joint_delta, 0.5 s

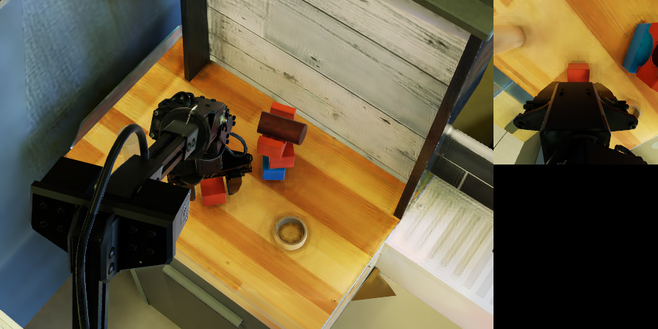R joints 24 28 15 2 46 -27, 311 138 48, -2 0 -100, 76 -65 -1, 43. Camera 26 -154 895, 35 29 -89, 64 -77 0

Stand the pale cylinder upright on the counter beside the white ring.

R630437398493652645513
